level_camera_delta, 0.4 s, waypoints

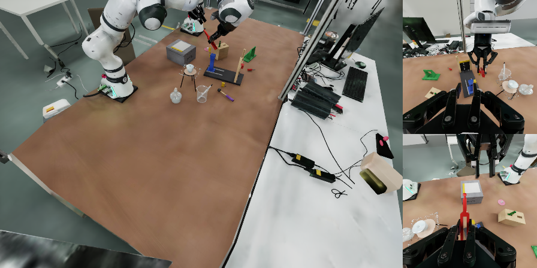R 106 607 1193, -48 78 39, 62 -1 78, 23. L 46 539 1309, 64 62 -46, -59 1 -81, 36. Camera 876, 5 81 58, 100 -7 0

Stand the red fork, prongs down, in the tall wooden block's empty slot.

R500500500499500500477 L485485462499505500501
